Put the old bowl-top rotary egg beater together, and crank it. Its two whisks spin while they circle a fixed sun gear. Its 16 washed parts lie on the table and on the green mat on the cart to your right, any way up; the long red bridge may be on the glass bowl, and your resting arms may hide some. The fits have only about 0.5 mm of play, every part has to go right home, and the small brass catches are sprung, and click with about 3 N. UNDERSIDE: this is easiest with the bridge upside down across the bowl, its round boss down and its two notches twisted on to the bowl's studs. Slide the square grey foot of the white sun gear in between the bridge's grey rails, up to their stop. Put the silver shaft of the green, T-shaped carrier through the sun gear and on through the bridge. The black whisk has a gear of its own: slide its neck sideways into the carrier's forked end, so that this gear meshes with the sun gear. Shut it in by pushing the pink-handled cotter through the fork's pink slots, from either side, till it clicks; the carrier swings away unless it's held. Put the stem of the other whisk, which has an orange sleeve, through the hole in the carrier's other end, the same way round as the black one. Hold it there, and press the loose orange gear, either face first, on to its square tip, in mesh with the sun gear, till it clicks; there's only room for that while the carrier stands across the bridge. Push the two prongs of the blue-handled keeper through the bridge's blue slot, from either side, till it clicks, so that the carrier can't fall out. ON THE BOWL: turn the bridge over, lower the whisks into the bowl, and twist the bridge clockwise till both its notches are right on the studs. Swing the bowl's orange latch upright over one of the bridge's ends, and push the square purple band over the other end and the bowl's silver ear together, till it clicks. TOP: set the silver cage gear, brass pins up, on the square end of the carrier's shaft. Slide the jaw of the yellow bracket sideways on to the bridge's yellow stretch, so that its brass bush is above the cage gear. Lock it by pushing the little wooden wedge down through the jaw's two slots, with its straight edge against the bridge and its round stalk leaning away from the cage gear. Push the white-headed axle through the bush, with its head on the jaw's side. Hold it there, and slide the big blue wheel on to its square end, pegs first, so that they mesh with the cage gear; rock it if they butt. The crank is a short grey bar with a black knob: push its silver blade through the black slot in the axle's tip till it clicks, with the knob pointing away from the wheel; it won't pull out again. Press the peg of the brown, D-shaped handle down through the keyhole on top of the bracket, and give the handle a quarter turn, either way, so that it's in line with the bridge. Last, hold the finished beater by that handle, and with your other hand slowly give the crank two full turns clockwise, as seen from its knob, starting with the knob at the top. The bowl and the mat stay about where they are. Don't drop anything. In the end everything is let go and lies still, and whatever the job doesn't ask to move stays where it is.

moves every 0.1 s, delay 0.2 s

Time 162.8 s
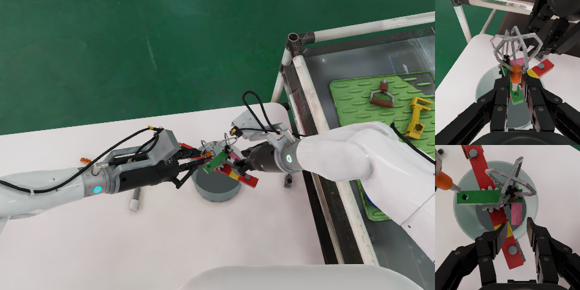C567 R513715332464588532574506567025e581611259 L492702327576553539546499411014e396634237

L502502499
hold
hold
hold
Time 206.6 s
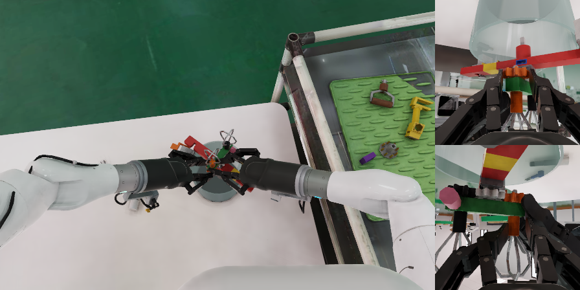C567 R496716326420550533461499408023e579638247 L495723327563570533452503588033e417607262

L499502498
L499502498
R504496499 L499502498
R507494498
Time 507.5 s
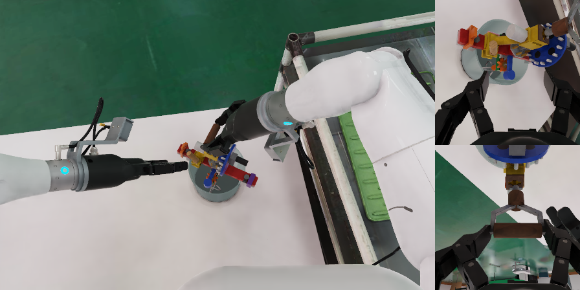C567 R494688334453586521458499409063e563600266 L474704323569565532572437471069e398597252

R501502500e506503499
R502501500e506503499
R502501500e506502499
R502501501
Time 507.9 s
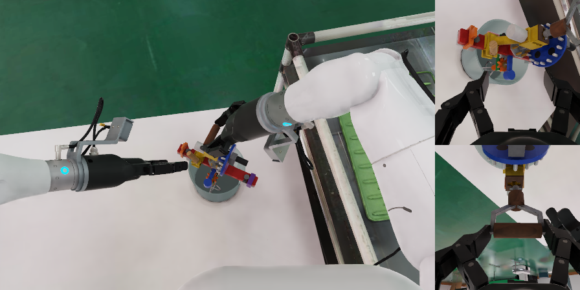C567 R494688334453586521458499409063e563600266 L474704323569565532572437471069e398597252

hold
Re505502499
Re505502499
Re505502499
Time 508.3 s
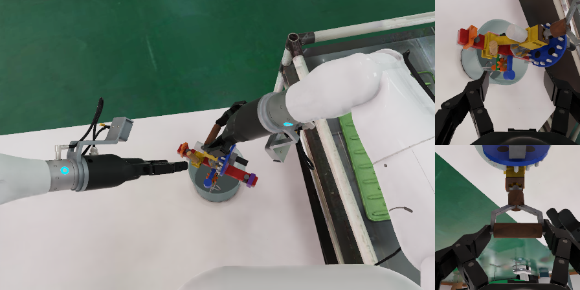C567 R494688334453586521457499410063e563600266 L474704323569565532572437471069e398597252

Re505502499
Re505502499
R500501499e505502499
Re506502499
R500502500
R501503500
R500503500e505502499
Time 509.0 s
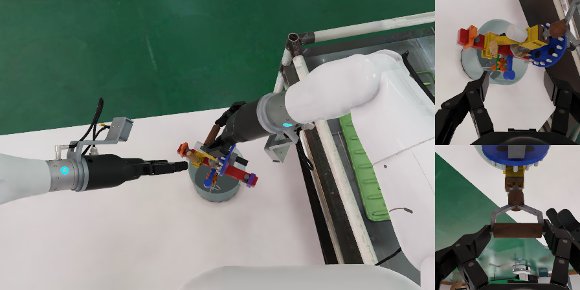C567 R494688334453586521458499409063e563600266 L474704323569565532572437471069e398597252

R500503499
R500500500
hold
hold
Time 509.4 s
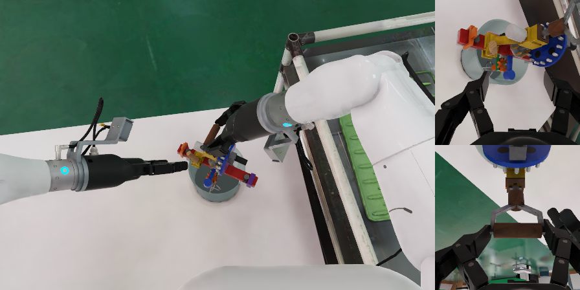C567 R494689334453586521457499410063e563600266 L474704323569565532572437471069e398597252

hold
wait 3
R501500499
hold
R502500499
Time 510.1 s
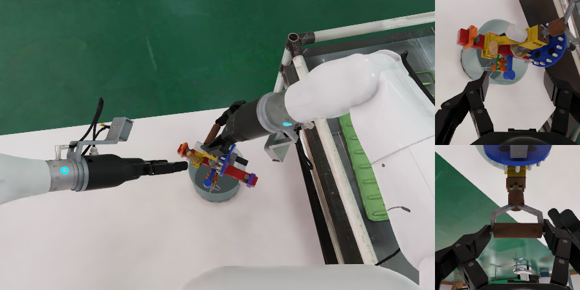C567 R494689334453586521457499410063e563600266 L474704323569565532572437471069e398597252

R502500499
R502501499
R502501500
R502502500
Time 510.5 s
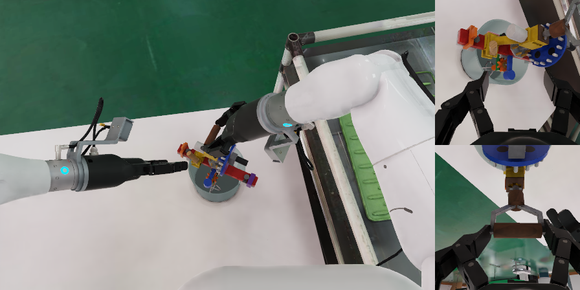C567 R494688334453586521458499409063e563600266 L474704323569565532572437471069e398597252

R501502500
R501502500
R502501501
R502501501
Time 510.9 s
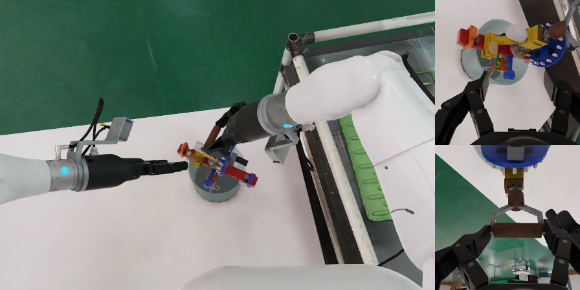C567 R494689333453586521458499409063e564600266 L474704323569565532572437471069e398597252

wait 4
R501501501
hold
R500500501
R500499501
hold
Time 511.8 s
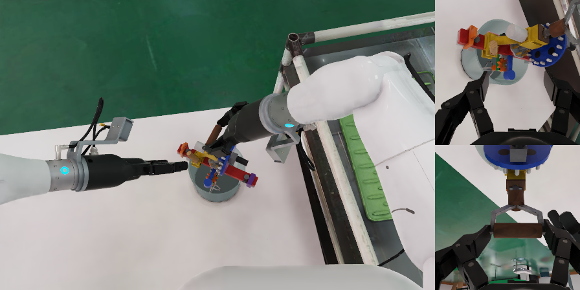C567 R495689334453586521457499410063e564601266 L474704323569565532572437471069e398597252

hold
hold
hold
hold
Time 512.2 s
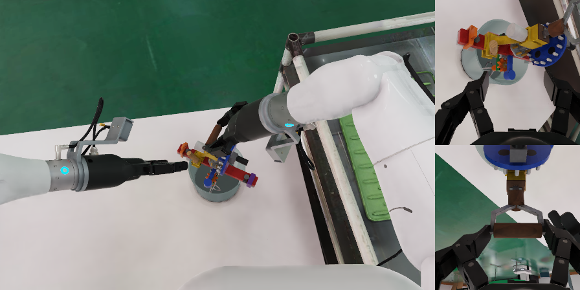C567 R495689334453586521457499410063e564601266 L474704323569565532572437471069e398597252

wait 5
R500501500
R499502500
R499502500
R499503500
R499505500
R500506500
R500506500
R500505500
R500506500
